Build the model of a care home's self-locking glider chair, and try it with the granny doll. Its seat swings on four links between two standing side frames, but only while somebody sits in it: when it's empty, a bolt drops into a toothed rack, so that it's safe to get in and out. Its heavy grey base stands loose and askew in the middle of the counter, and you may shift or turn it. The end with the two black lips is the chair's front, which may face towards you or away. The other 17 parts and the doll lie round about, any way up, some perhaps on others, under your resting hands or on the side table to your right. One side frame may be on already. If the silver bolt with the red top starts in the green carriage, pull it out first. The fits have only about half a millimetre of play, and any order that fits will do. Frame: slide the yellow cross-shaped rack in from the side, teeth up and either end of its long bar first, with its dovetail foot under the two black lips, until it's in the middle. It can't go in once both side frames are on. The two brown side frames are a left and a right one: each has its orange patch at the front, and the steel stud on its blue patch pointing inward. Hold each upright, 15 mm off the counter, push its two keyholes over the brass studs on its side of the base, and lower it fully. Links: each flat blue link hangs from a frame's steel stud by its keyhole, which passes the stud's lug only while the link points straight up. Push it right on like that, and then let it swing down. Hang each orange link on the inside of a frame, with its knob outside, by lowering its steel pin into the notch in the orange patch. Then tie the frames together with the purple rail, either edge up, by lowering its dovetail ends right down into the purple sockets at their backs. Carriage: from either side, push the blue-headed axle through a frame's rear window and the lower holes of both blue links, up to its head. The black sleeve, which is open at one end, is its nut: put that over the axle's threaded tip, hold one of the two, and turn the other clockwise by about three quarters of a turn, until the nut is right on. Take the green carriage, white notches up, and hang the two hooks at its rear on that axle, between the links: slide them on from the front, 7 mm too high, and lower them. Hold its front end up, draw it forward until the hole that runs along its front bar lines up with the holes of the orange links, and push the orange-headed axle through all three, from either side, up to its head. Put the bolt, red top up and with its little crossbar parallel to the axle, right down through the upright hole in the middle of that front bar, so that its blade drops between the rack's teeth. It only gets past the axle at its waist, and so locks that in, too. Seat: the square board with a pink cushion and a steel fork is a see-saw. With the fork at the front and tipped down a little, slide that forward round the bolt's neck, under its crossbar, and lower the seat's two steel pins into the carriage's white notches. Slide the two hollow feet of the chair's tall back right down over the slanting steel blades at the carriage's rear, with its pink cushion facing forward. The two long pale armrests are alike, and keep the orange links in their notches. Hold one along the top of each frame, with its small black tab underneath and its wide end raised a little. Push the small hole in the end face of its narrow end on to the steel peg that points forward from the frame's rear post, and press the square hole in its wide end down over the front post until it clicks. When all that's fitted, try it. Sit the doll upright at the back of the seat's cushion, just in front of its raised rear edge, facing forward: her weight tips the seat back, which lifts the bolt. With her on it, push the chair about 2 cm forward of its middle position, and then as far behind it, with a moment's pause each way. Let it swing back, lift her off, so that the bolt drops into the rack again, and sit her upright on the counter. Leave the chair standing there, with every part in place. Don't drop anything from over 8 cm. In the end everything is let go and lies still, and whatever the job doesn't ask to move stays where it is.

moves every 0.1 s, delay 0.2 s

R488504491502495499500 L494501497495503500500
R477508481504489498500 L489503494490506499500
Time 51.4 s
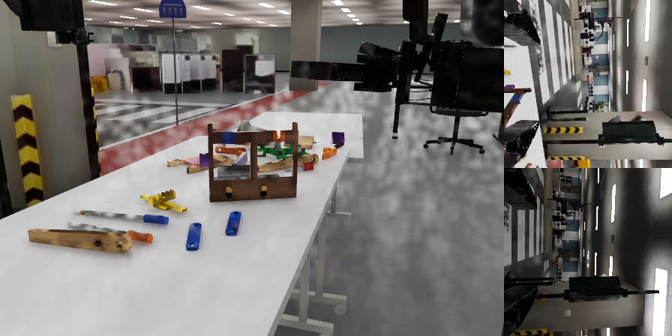C516 R572496547409474533534499594097e686472495 L522509439414497552552505586097e638483354

R474508480505488498500e493507531 L487500491489506500500e481497472
R475509480505488498500e492507533 L486499492489507500500e479497472
R474510477505487498500 L485499493488508500500
R476509480505489498500 L486497492489506501500
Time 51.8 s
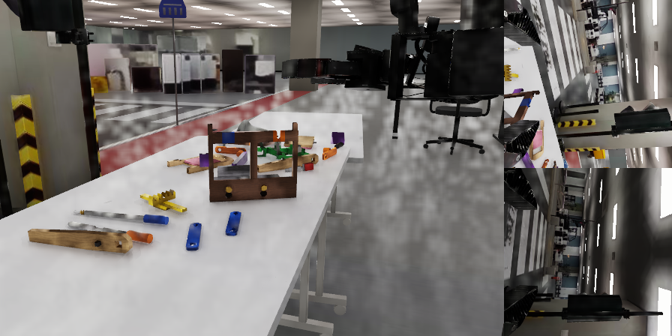C516 R563499540405475518521493598097e684475502 L518511437419507558559515580097e633482347

R476510480505489498500 L486498492489506501500
R475512478506487497500 L485500492488508500500
R480510482505489497500 L486499492490506500500
R481510482506489497500 L485498492489506500500
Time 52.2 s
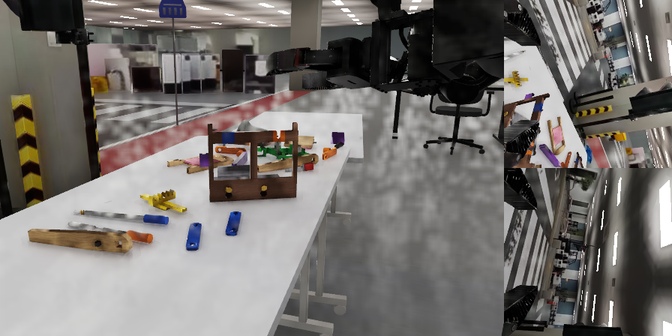C516 R553503531403477500503485599097e679479510 L513512434426518565567527569097e626482339

R478514478508487496500 L484500492486509500500
R483509485506490497500 L486496493490506501500
R483511485507490497500 L485498492489506501500
R480517480509487495500 L484502491485509499500
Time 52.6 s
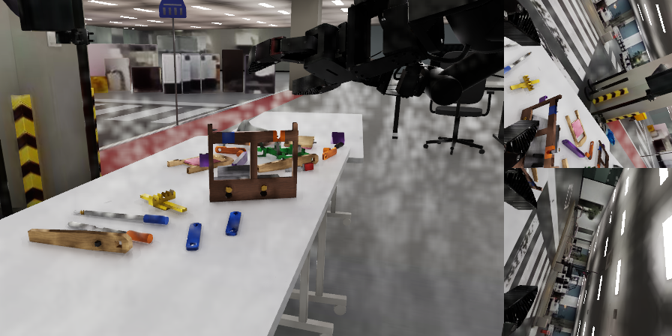C516 R545507523403483481486476596097e674481519 L508513431433531568574537556097e616482333

R478518482510485494500 L478499488484510500500
R480519483511485494500 L478498489484510501500
R481520487512486494500 L478500488484510501500
R483521490512487494500 L478501488484510500500
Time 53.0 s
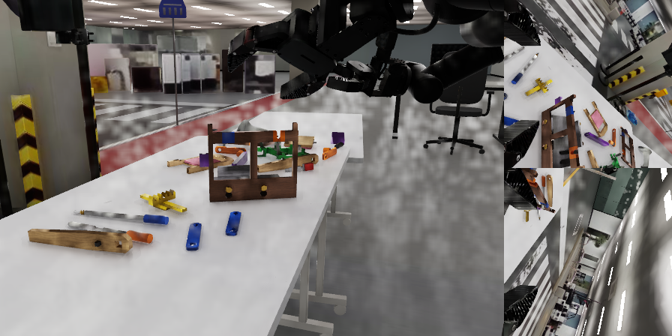C516 R538514516408494461465465587097e667483528 L502515427444547568581545537097e602480327

R484521496512487493500 L477501487483509500500
R485521498512488492500 L478501488483510500500
R486520504513489492500 L479502489483510499500
R488520507514489492500 L478503488483510499500
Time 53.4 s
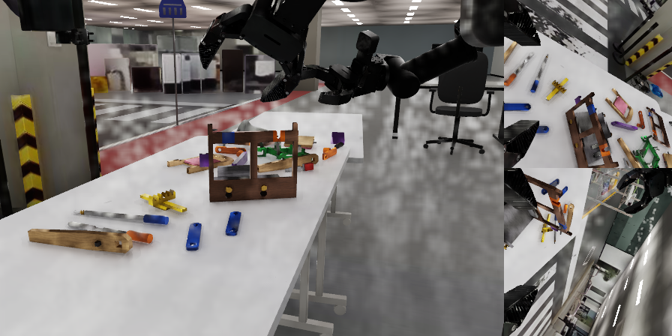C516 R531524512418512445446456572097e658483538 L494516422454563562586550512097e582474322

R488519514514490492500 L478503488484510500500
R488518517514491491500 L478503488484510500500
R489516523515493490500 L479503488483510499500
R490513527515493491500 L478502489483510500500
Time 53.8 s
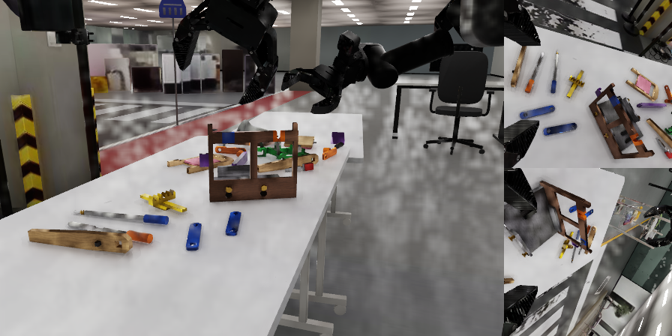C516 R527533515430534437430452552097e648481547 L486518417465578551587548486097e564465321

R491510532514494491500 L479502490485509500500
R492508536514496490500 L481502491486509499500
R494503525510498494500 L486501494490506499500
R495500525508499494500 L487501495491505500500
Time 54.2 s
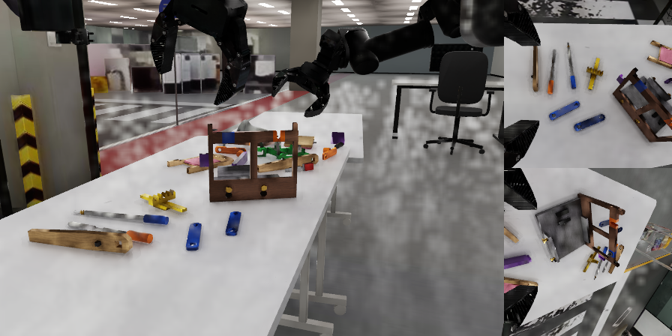C516 R524539527443556440418454535097e640477554 L479520412472589535583540463097e553463325

R498502531510499491500 L487503493489507500500
R495498533510499494500 L487502493490506499500
R497496531509500494500 L492500496495502499500
R499495534509501492500 L496499500
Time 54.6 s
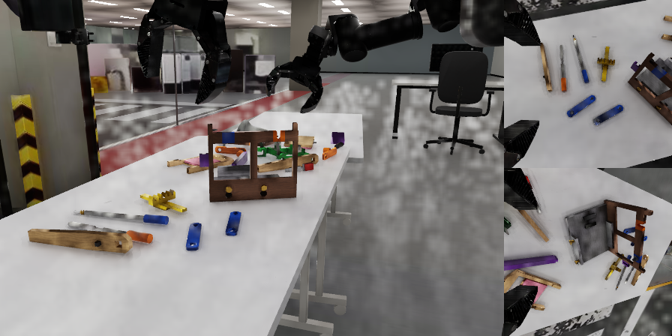C516 R522539539451570448413459527097e634472558 L474521409476594523580533449097e547465330

R498491537510501493500
R498494523506501496500
R500493522505501496500
R503491529507502493500
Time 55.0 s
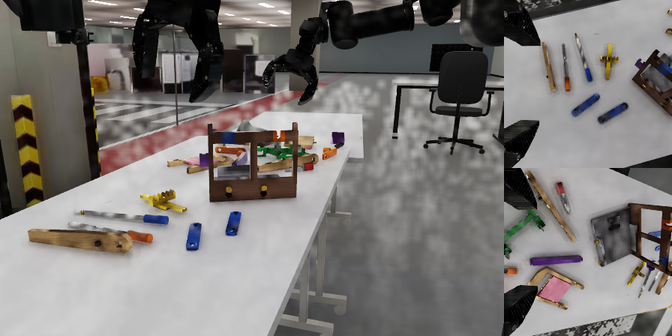C516 R522537552458580458409464523097e630468561 L472520409477595521579531448097e545465332

R500487537509503493500
R499490524506502496500
R501489522505502497500
R505487528506503495500
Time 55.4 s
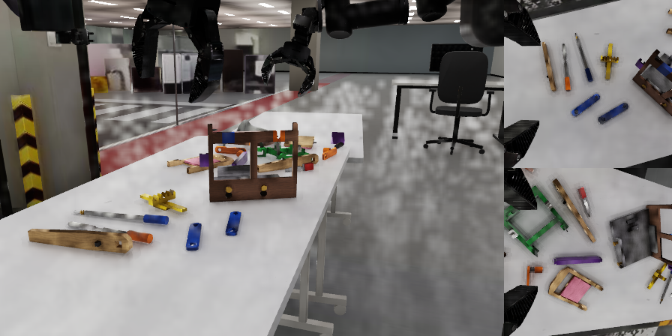C516 R523534563464587467407470522097e628465563 L472520408477595521579531448097e545465332

R504483534507504494500
R502488523505503496500
R502486521504504497500
R507484526505505495500
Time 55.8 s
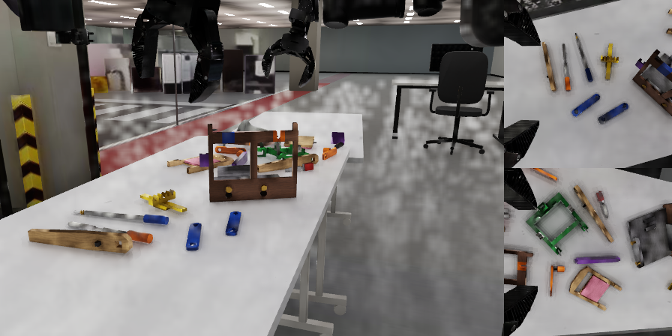C516 R524529574469592476406475523097e626461565 L472520408477595521579531448097e545465332

R506480530506505495500
R503486521504503497500
R503488516503503498500
R505489515503503497500
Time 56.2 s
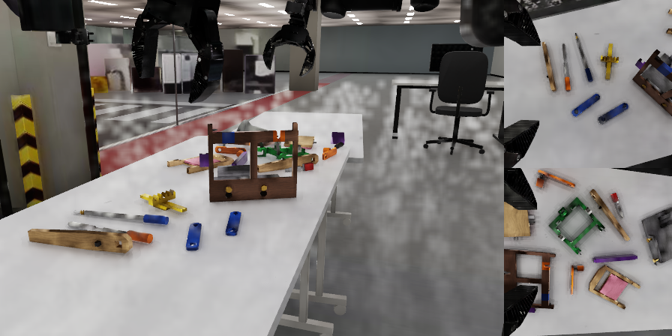C516 R527522584474595484406479527097e624458566 L472520408477595521579531448097e545465332

R504488515503503497500
R503491512502502498500
R502493510501502499500
R502495508
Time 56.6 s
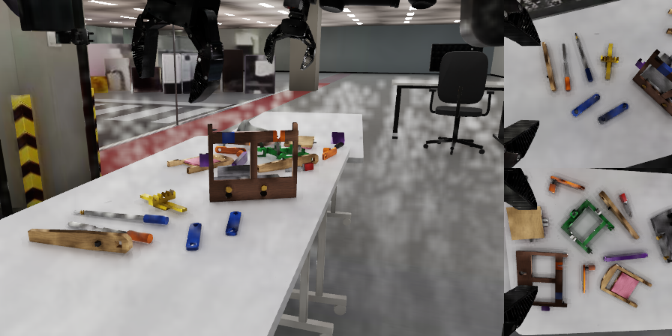C516 R528518589477597488406482530097e623456566 L472520408477595521579531448097e545465332

R502495507501501499500
R502495507502501498500
R501495506
R501496506501502499500
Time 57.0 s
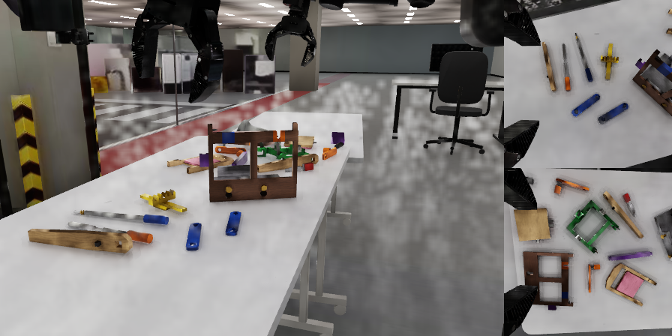C516 R529516592479597490407483532097e623455567 L472520408477595521579531448097e545465332

R501498504
hold
hold
hold
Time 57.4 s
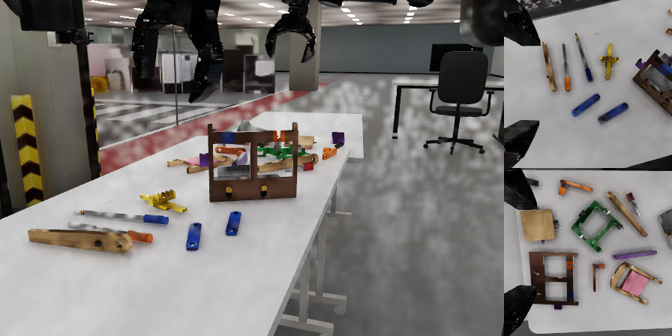C516 R529515594480598492407484533097e622455567 L472520408477595521579531448097e545465332

hold
R498504493501495500460 L510501512499505499460
R496508486502490501460 L519501523498509497460
R494510481503488501460 L524500531499511495460
R496508486502492500460 L515498521500508497460
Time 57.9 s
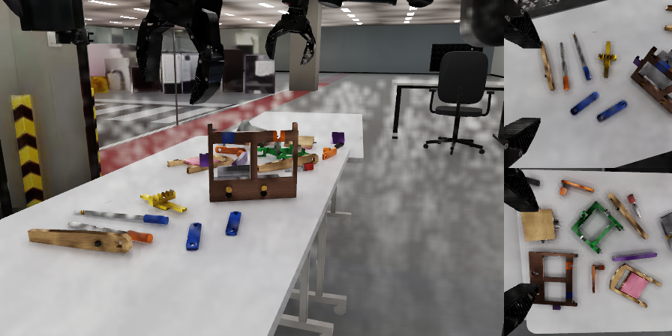C516 R529515593480598492406483529086e622455567 L475521411479596520578529444083e544466333

R495508485502492501471 L514498521499508498475
R494509484502490501482 L520499525498509496486
R495511480502488501492 L523500531499511496495
R496507486502492501500 L515499520499508498500
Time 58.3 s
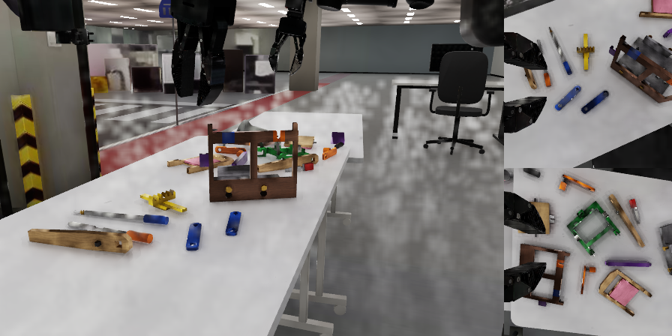C516 R527519587480598493403481516038e622457566 L482521421487597521572523434037e540469338

R496506487502492501500 L515500520499507497500e489496511
R495509483502489501500 L519500525498509496500e486495515
R494511480502488501500 L522499529498511496500
R495506486502492501500 L515500520499508497500
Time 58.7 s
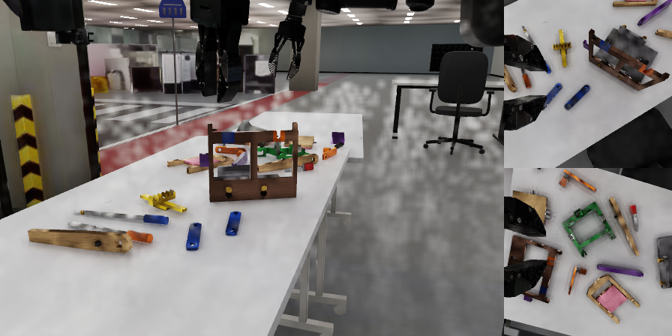C516 R525522581480598493402480502034e621458566 L490521431495598520564519425035e536470344

R495505486502492501500 L515500519499507497500
R493507483502489501500 L519500524498509496500e486495518
R493510480502488501500 L523500530498511496500e484492522
R495507487502493501500 L513500518499507498500
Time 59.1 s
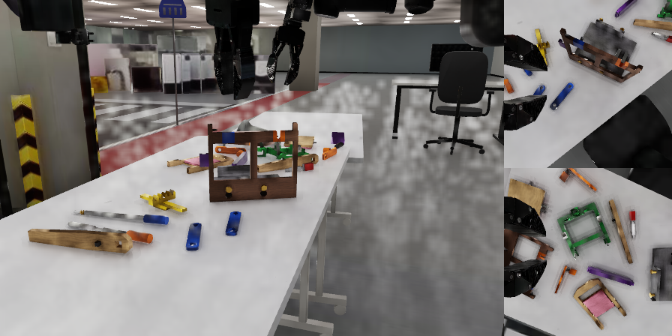C516 R523525575480598494403479488034e620460565 L498521440503598518555513418035e532471352

R495506487502492501500 L515500518499507497500
R494507483502489501500 L519500524498509496500
R493509480502488501500 L523500530498511496500e485490527
R495506487501493501500 L514500519499507497500e487484516
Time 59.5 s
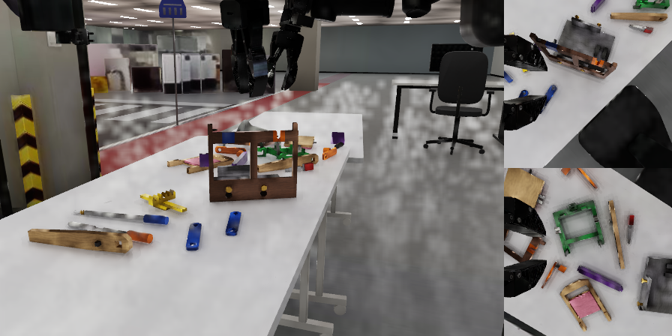C516 R521529569480598494406479474034e618463564 L505521450509598515545509411035e527469359

R495506487501493501500 L512500517498507498500
R494508484503490501500 L518502523498509496500
R494510480503488501500 L524502529498511495500
R495506485501491501500 L514502518499507497500e491486519
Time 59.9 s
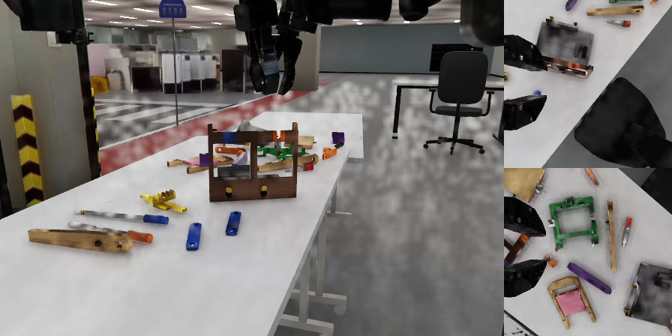C516 R519532564480598495410479462034e616465563 L512521459516598511534505406035e522466369

R495506485501492501500 L511511515499505498500e492486515
R494508484502490501500 L509522514498506499500
R493510480502488501500 L517527519498508497500
R495505488502492501500 L510518510499504497500
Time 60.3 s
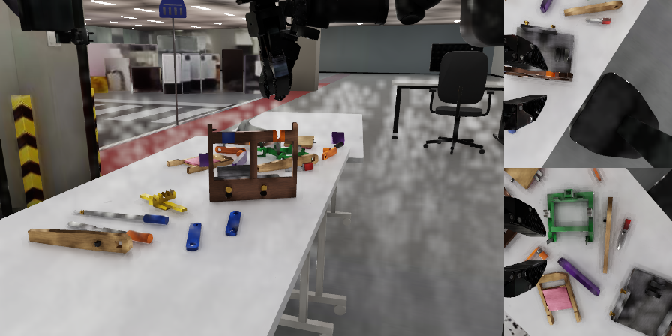C516 R517535557479598495416480449034e613467562 L519524468521597507524502403035e519464378

R496505488502493501500 L505522505e499499507
R494507484502490501500 L503530504500501499500e500501508
R493509479502488501500 L505536503498503499500
R495506487501492501500 L504525503
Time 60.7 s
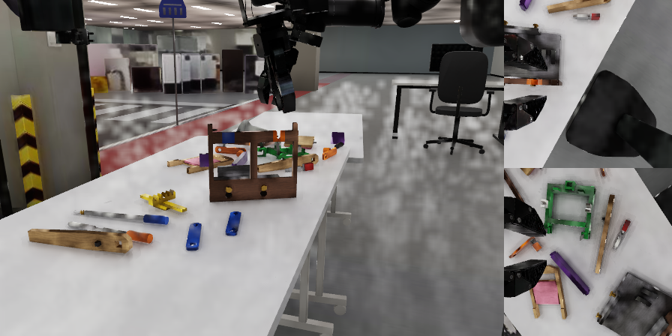C516 R515538552479598496424481438034e610469560 L523533473525597506518501402035e520465384

R494509482502489501500 L503511500
R492513476504484502500 L500502500
R491515468503482501500
R491515470504482501500
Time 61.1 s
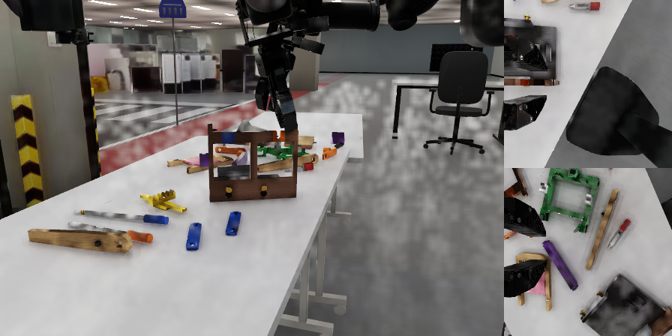C516 R513542545478597497436483425034e605472558 L524541474525597504516499401035e521467387

R489515470504482502500
R490515470503482501500
R491514470504482501500 Le497494500
R491514470504482501500 Le497494500
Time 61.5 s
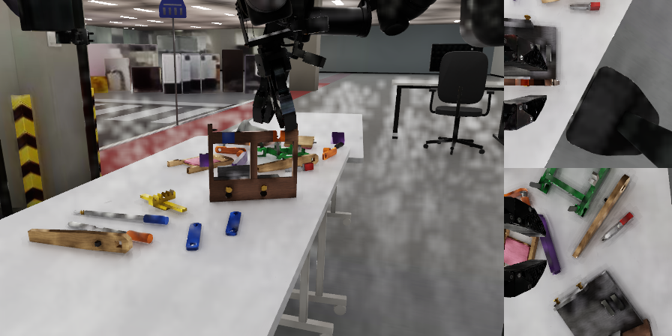C516 R509549533477597497458487410034e598475553 L524541474525597504516499401035e521467387

R491515469503481501500
R490515471504482501500
R495508482502490501500
R496507483502491501500
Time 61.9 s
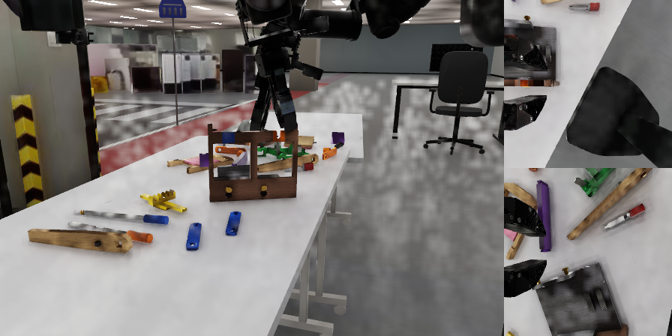C516 R505555521476597496484492402034e590478548 L524541474525597504516500401035e520466387

R495509484503488501500
R495508478502488500500
R497504490501494500500
R498504491501495500500
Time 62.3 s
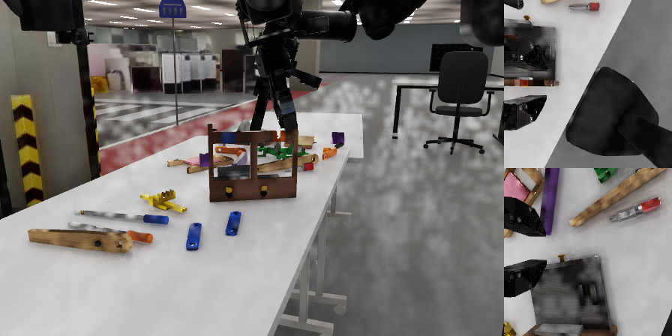C516 R503559514475597496500496400034e585478544 L524542474526597504516500401035e520466387

R498505492502494500500
R498505489501494500500
R499504492500495500500
R499504493500496500500
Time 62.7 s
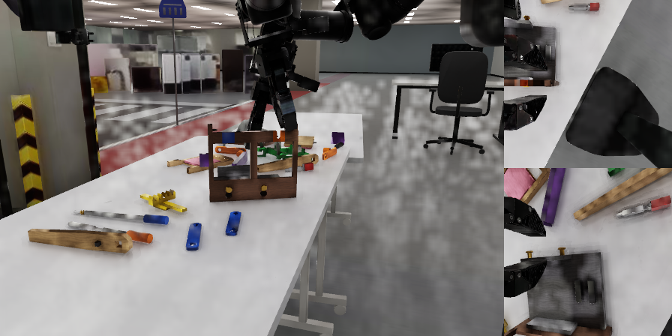C516 R501561510475597496508498400034e582478542 L524542474526597504516500401035e520466387

R499503494501496500500
R499503493501496500500e494495500
R499503493501496500500e494494501
R500502497 Le498495500
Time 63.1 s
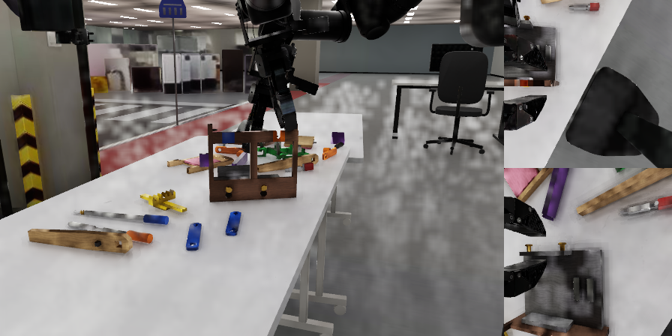C516 R500562507474597496514499401034e580478541 L524542474526597504516500401035e520466387

Le498495500
hold
hold
hold
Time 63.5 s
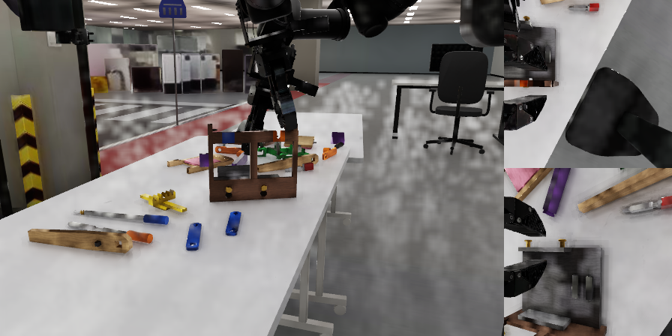C516 R500563506475597496516500401034e579477541 L524541474526597504516500401035e520465387

hold
R497510499 L504511500
R494519499 L506519500
R496520497 L506521499
R498511498 L504513500
R498509499 L503510500
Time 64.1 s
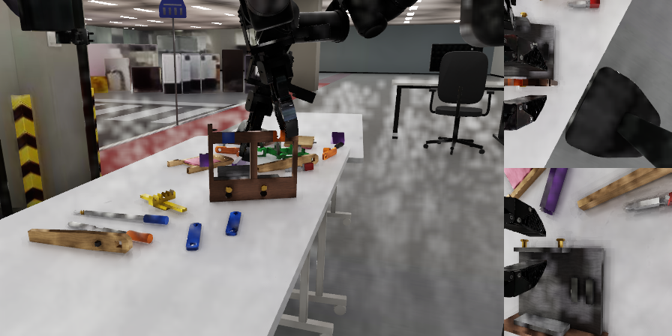C516 R499568506474597496516500401034e578478539 L525546474525597504516500401035e520466388

R497509499 L503511501
R498510498 L504511501
R498508498 L503508500
R499507499 L502507500
